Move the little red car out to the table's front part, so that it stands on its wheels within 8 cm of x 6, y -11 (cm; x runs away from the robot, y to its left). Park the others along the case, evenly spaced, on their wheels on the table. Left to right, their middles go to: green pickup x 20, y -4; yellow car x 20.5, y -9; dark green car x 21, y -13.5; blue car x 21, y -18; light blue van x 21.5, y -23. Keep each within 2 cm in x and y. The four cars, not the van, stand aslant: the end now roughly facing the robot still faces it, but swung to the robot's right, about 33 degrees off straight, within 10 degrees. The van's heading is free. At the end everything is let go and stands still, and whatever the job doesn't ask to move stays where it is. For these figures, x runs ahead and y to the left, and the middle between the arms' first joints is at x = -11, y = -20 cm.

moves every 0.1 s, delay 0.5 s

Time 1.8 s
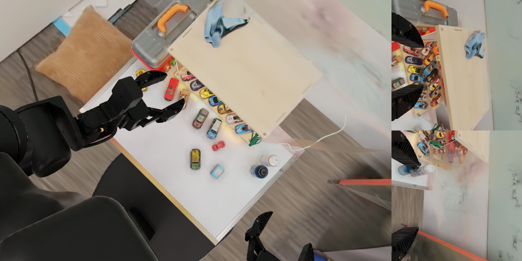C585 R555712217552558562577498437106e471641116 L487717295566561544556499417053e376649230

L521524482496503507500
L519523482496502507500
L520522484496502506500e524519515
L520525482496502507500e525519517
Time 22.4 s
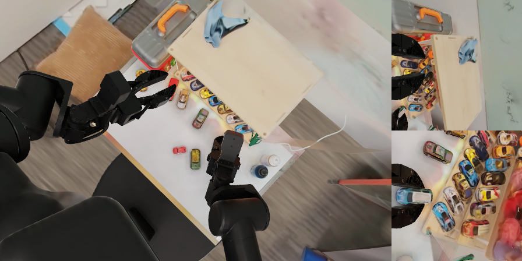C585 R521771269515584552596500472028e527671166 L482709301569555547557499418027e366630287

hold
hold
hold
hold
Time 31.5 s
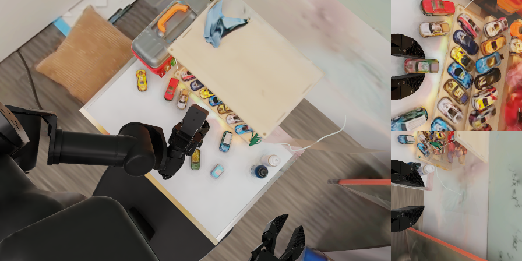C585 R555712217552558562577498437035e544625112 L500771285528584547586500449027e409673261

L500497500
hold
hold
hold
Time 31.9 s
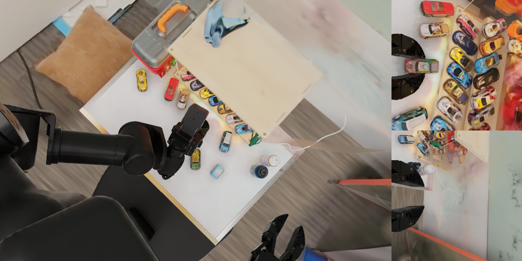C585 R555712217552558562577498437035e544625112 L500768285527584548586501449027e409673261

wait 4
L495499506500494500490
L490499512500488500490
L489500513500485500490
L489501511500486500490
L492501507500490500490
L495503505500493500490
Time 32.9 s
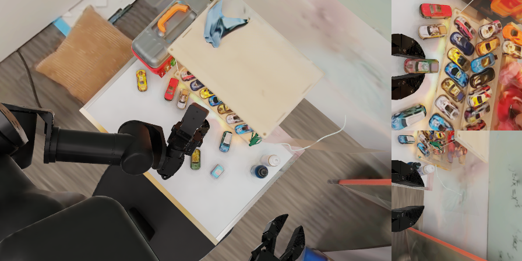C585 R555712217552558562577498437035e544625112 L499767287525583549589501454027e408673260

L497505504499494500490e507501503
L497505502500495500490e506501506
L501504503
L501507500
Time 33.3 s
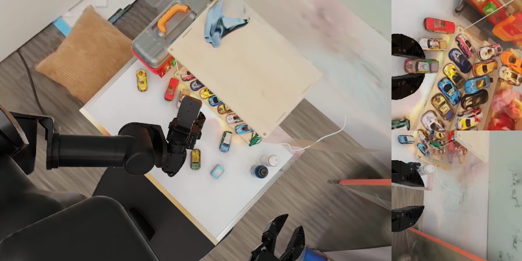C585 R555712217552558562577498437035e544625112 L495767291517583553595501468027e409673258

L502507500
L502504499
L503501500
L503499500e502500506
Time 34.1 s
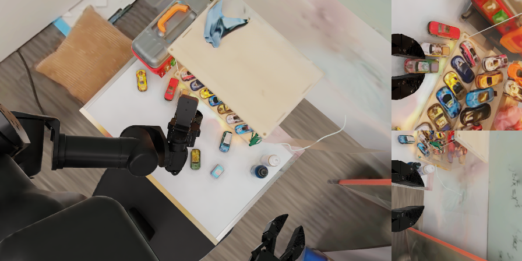C585 R555712217552558562577498437035e544625112 L494771292513584553597501474027e412674258

hold
hold
hold
hold
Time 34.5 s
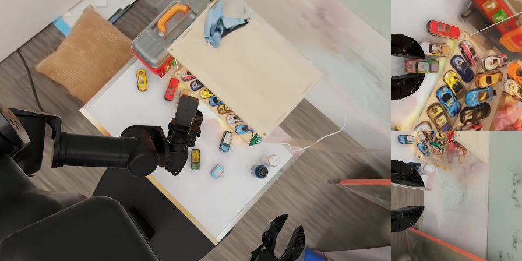C585 R555712217552558562577498437035e544625112 L494771292514583553597501474027e412674259

hold
L500500501500500501514
L500500500500500500511
L501500500499501500508
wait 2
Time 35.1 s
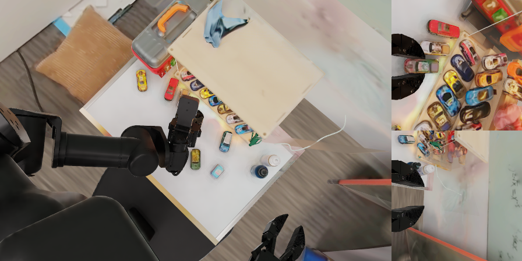C585 R555712217552558562577498437035e544625112 L494771291514583553597500474027e412674259

hold
hold
L500489500
L500478500
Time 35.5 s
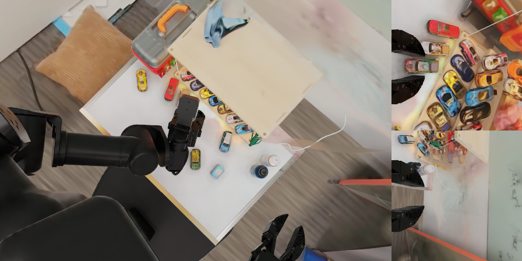C585 R555712217552558562577498437035e544625112 L494771292514584553596501474036e412674260

L499477500500499499500
L498482500500498500500
L489488505500496500500
L482491510500495500500
L471495515500493501500
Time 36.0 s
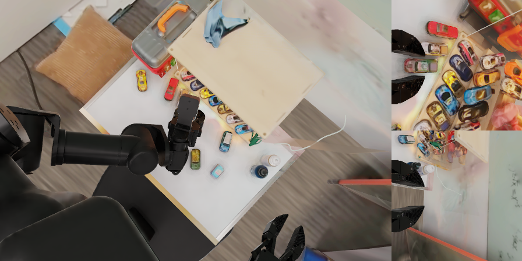C585 R555712217552558562577498437035e544625112 L494767292513584553597501474036e410673261

L469496517500492500500
L466498519500491500500
L479499511500495500500
L480500511500495500500
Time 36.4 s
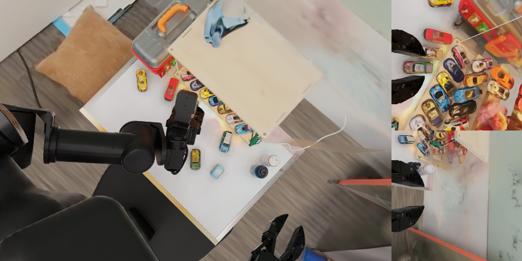C585 R555712217552558562577498437035e544625112 L491761294511584554598501479036e405672262

L474500514500492500500
L466501519500491500500
L479501510500495500500e490496493
L480502511500495501500e492497492
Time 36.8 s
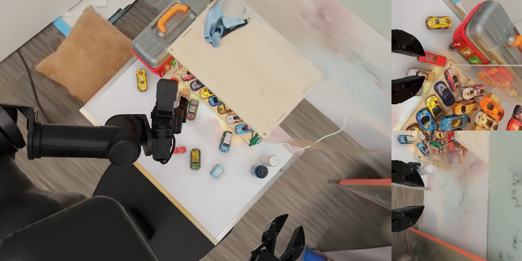C585 R555712217552558562577498437035e544625112 L479760301505583555599501489036e399669263

L478503511499493500500
L476503514500494500500
L480503511500495500500
L487502506500497500500
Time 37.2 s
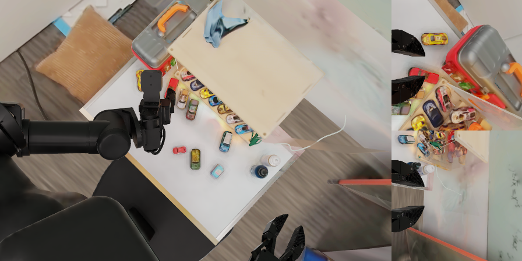C585 R555712217552558562577498437035e544625112 L469760307500583555600501500036e394667262

L489503505
L488504505500498501500
L488504505
L491504504
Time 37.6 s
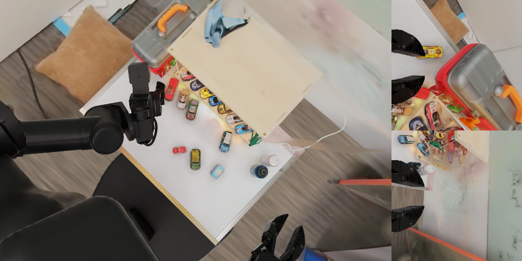C585 R555712217552558562577498437035e544625112 L462760311496584555600500507036e391666261

L491504503500499500500
L491503504
L491503503500498500500
L492503504
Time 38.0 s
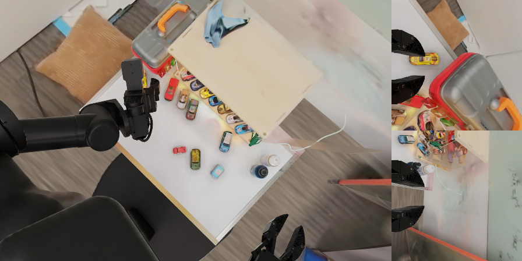C585 R555712217552558562577498437035e544625112 L458761313494583555600501509036e390665261

L495502501
L497501500
L498501500
L498501500
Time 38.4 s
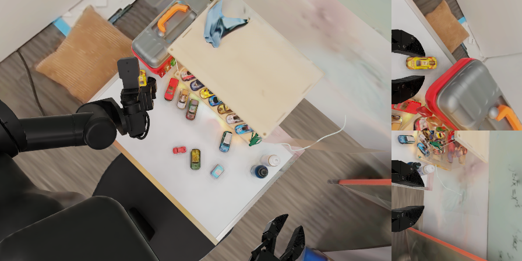C585 R555712217552558562577498437035e544625112 L456762314494583555599500511036e389665262

L498501500
hold
hold
hold
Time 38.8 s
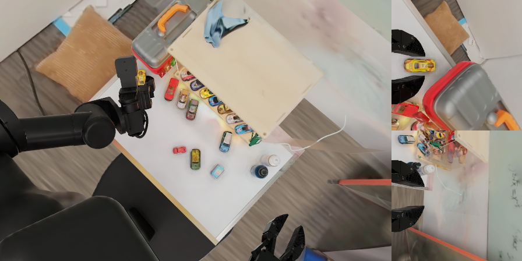C585 R555712217552558562577498437035e544625112 L455763315493583555599500512036e389665261

hold
L500506501499500500508
L501512502499499500508
L502509502500499500506
L503507500
L502508500
L502508499
L502507500
L503507500
L503507500
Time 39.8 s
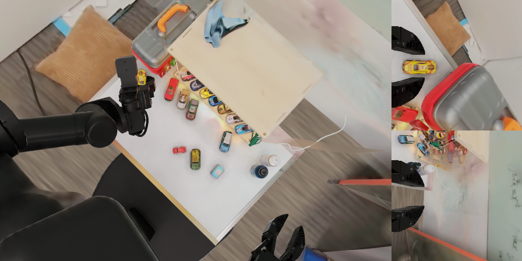C585 R555712217552558562577498437035e544625112 L454767315493584554599501513043e391666261

L503506499
L503503499
L503501499
L503499500
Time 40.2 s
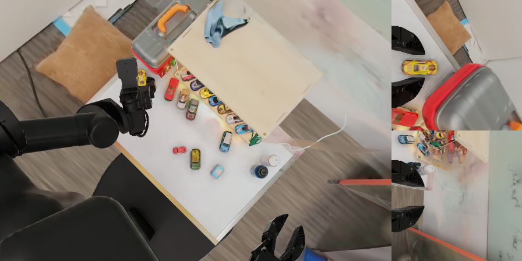C585 R555712217552558562577498437035e544625112 L454770315492584554599501513043e393667261

L503499500
L503499499
L503499499
L502499500
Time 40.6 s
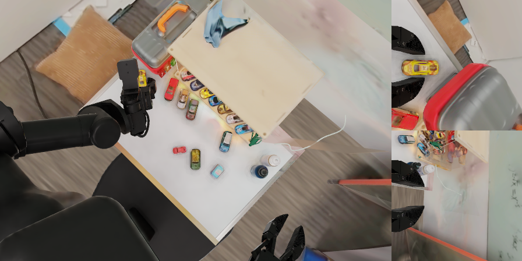C585 R555712217552558562577498437035e544625112 L454772315492584554599501513043e394667260

hold
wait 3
L500500500500500500473
L500500500500500500473
L500500500500500500480
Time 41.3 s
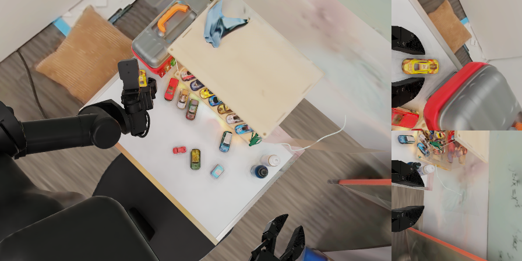C585 R555712217552558562577498437035e544625112 L455771315493584554599501512043e394667260

L500500500500500500490
L500500500500500500490
L500500500500500500490
L500492500
L500484500
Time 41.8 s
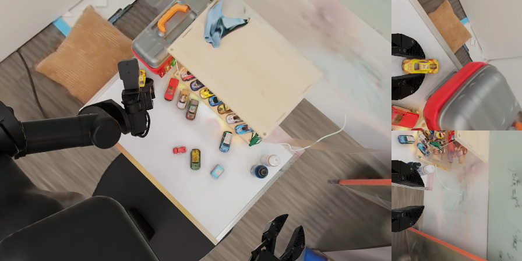C585 R555712217552558562577498437035e544625112 L455771315493584554599500512027e393667261

L499489500
L499498499
L498501499
L498501499
L498501499
L498501499
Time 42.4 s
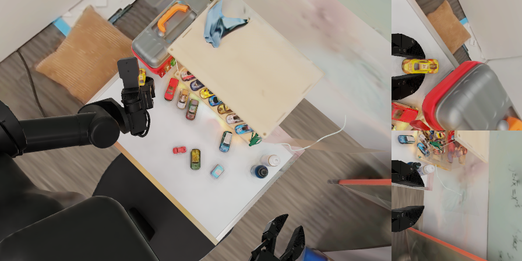C585 R555712217552558562577498437035e544625112 L455767316493584554599500512027e392666261

hold
hold
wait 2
L507498493500502501490
L515496486500504500490
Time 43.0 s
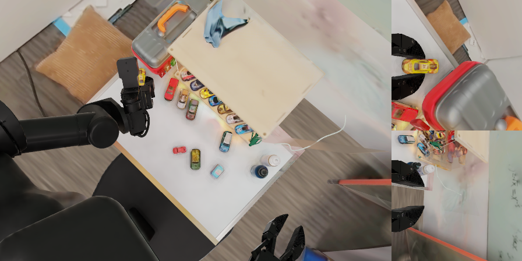C585 R555712217552558562577498437035e544625112 L455767315493584554599500512027e392666261

L527494479500505499490
L530493477500506499490
L527493479500506499490
L526493481500506499490
L530493479500507499490
L533493477500508499490
L533494478500508499490
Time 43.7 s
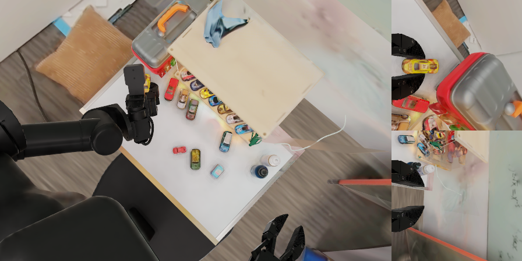C585 R555712217552558562577498437035e544625112 L462766308496584555600501506027e394667259

L534494479500508499490
L534494480500507500490
L534496482500507500490
L536498484500508499490
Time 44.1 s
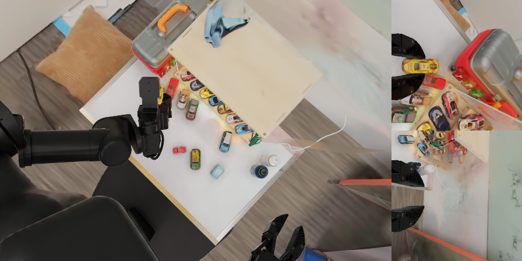C585 R555712217552558562577498437035e544625112 L472764300501584555600501496027e397669258

L535498485500508499490
L535500485500507500490
L532502487501505500490
L527503490501504499490
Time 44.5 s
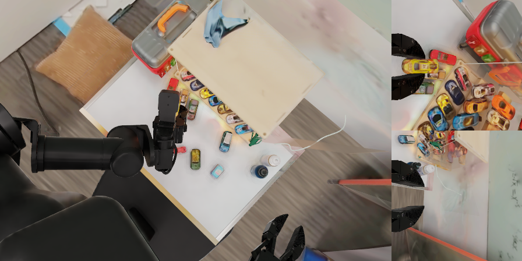C585 R555712217552558562577498437035e544625112 L485762291507584554599501486027e404671256

L517505494500503499490
L510507498
L505510499e509501508
L503510500e508501510
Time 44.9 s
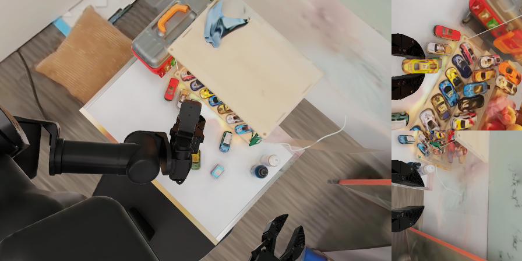C585 R555712217552558562577498437035e544625112 L498762285512584553597501477027e411674255

L501509502501502500490
L502507501
L501506501
L502506501
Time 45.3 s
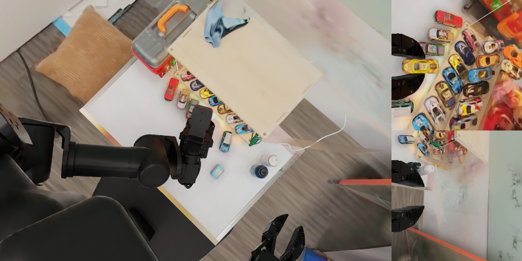C585 R555712217552558562577498437035e544625112 L503766283513584552597500475027e417675255

L502506500e507500507
L502506501e508500509
L503502502
L502500501
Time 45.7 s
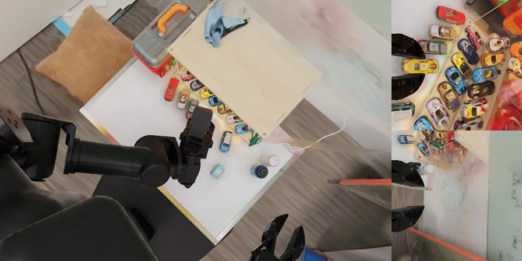C585 R555712217552558562577498437035e544625112 L502770284514584553596501473027e419675258

hold
hold
hold
hold
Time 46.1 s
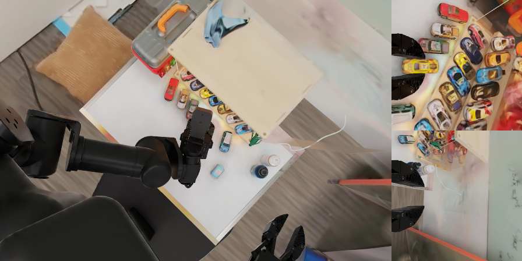C585 R555712217552558562577498437035e544625112 L503772284514584553596501473027e420675259

R493506505499498500509 L501500501500500500514
R486512511498496501509 L501500501500500500511
R480516516497495502507 L501500500500500500508
R478518518497494501500
R481515516498494501500 Le503500508
R481516515497494501500 L501492500e499499511
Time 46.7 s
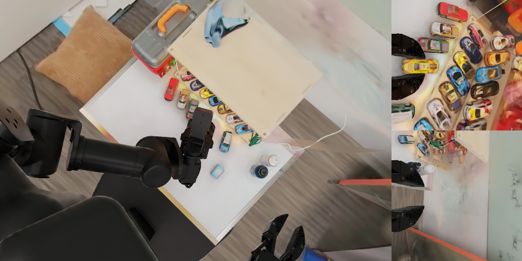C585 R554713218552559563578498438037e543627112 L503772284514584553596501473029e421675259

R479518518496493501500 L500484502
R477519520496493502500 L501482499
R478518520496492502500 L498480499501502499500
R477519519496491502500 L496477500502504498500
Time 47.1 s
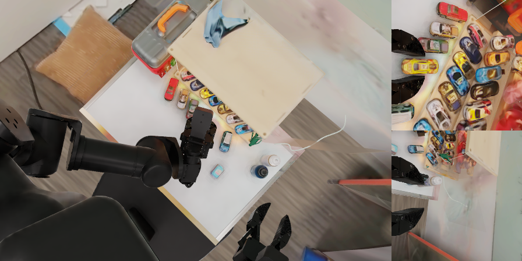C585 R545720224545562564583497444044e538635114 L503772283514584552596500474036e420675260

R478519519496491502500 L495476500502505498500
R477519519496492502500e488522515 L493473502502508497500
R477519520496492501500e488522517 L490470505504510496500
R478520519496492502500 L487469507505511496500
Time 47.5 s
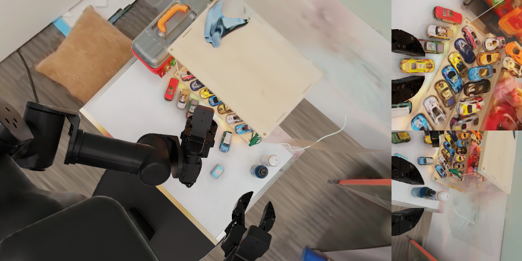C585 R536728231536568564589496454044e535644118 L503764285515583554596501472036e417674264

R478520519496491502500 L488472504504511496500
R478520519496491501500 L488473505504511496500e470483515
R477519519496491502500 L488474504504510497500e471482514
R478520519495492502500 L487474506504509497500
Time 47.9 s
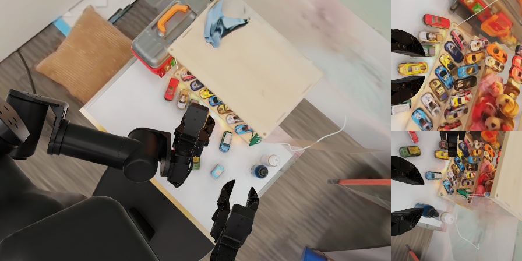C585 R526736238526573564594496466044e531652124 L500753288524579556593498462036e408671270

R479521519496492501500 L489474506504510496500
R478520520496492501500 L488475505504511496500
R478522517496492502500 L487474505504511496500
R478521519497493502500 L486473506504510496500
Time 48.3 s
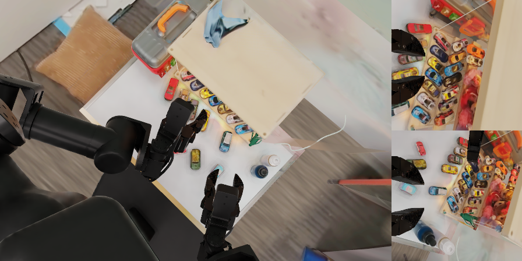C585 R516745246516577562598497479044e529660133 L496741290538573557585497448036e396664279

R480522516496493501500e488512525 L487475506503510497500
R483518514497495501500e488510521 L486475506503510497500
R488514510498498500500 L487475507504508497500e484468516
R491511507499498500500 L488479506503507497500e487472512
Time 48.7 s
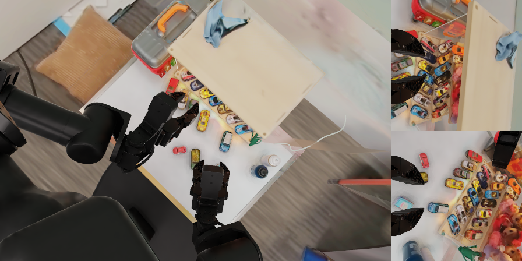C585 R506753253507581558600499490044e526666144 L492730294551566555576496435036e387654287

R491509506 L490483504502505498500
R497505503500499500500 L492491503
R499502501 L495493501500502499500
L495492502
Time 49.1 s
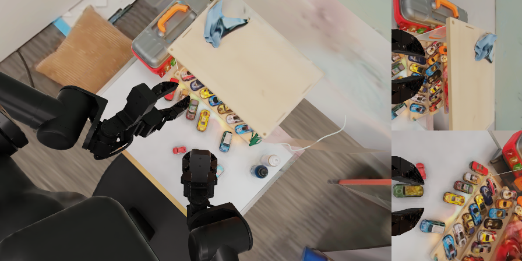C585 R500761259502584555600499497044e523670152 L487719297562559551565498424036e380642296

L494492503500501499500
L495493502
L495494502500501500500
L496494502
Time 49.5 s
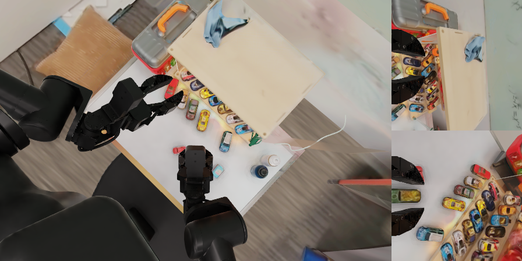C585 R497763260501584555600500499044e521671155 L485713299567556549560498420036e377633300

L496494502500501500500
L496495501
L497497500
hold
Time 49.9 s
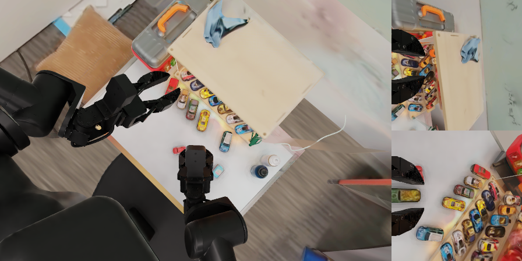C585 R497763260501584555600500499044e522671155 L483711300568555548558499419036e377629302

hold
hold
hold
hold
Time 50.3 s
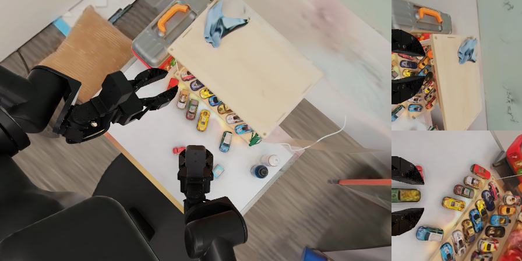C585 R497763260501584555600500499044e522671155 L482709301569555548557499418036e376627303

hold
hold
hold
hold
R499505500
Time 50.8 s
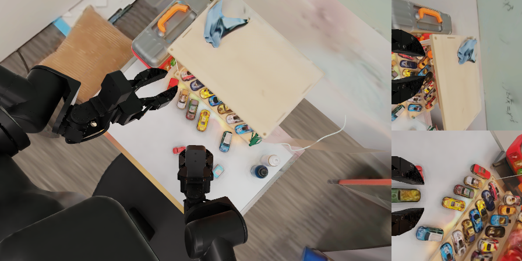C585 R497763260501584555600500499044e521671155 L482709301569555548558499418036e376626303

R498510501
R498512500
R499510500
R500509500
R499507500
R499507500
R499507500
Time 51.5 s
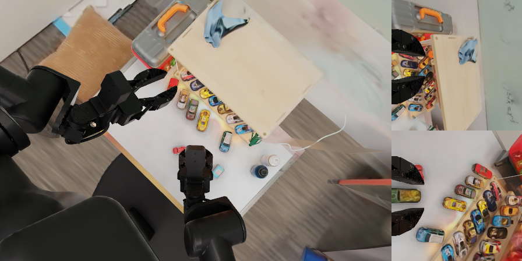C585 R497766261501584555600500499044e521671156 L482709301569555548558499418036e376626303

R500507500
R500504501
hold
hold
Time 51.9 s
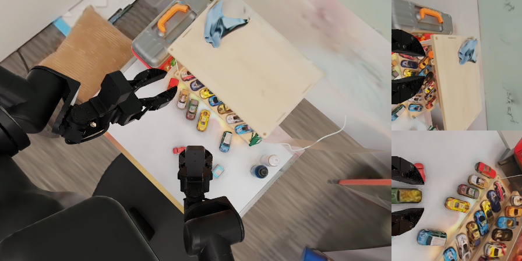C585 R497769260501584555600500499044e520672157 L482709301569555548558499418036e376626303

hold
hold
R499499500500500500473
R500500500500500500473
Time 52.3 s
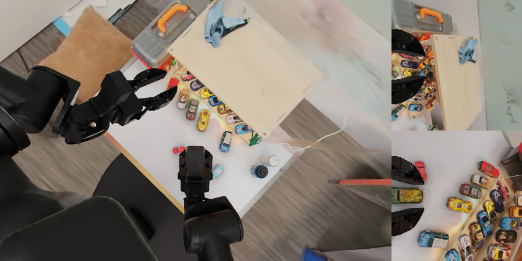C585 R497771260501584555600500499044e520672158 L482709301569555548558499418036e376626303

R500500500500500500479
R500500500500500500489
R500500500499500500489
R500500500499500500489
R500492500
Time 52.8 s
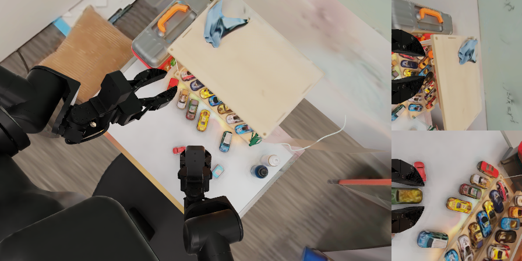C585 R497771261501584555600500499028e520672158 L482709301569555548558499418036e376626303

R501484500
R501487501
R501495500
hold
